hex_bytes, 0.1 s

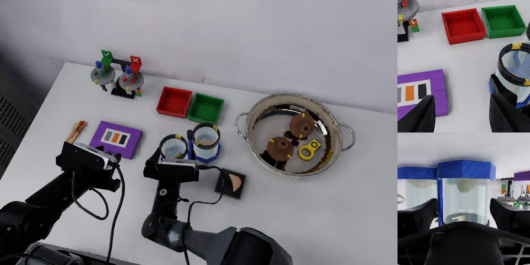R -65 734 332, 9 28 96, -100 2 9, 88. L -205 597 266, 34 55 76, 91 1 -41, 39. Camera 796, 0 88 48, 100 0 0

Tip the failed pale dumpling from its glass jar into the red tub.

8008008008008008001DF800800800800800800994
